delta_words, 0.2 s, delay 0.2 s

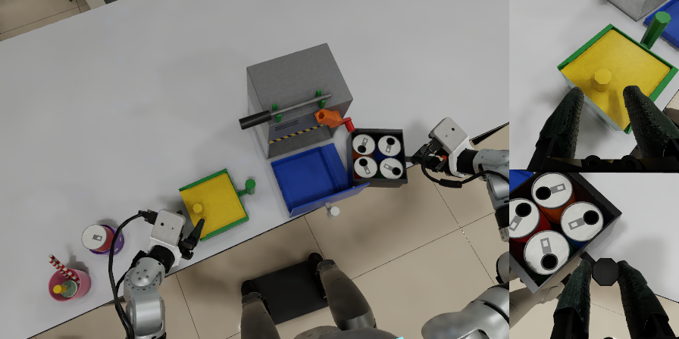R 365 769 272, -42 80 43, 73 1 69, 22. L -136 767 125, 28 63 72, 93 0 -36, 37. Camera 869, 0 96 29, 100 0 0

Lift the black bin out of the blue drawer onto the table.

R right 42 down 2 away 8 tipaway 2 cw 16 tipleft 1 close 22 L close 1
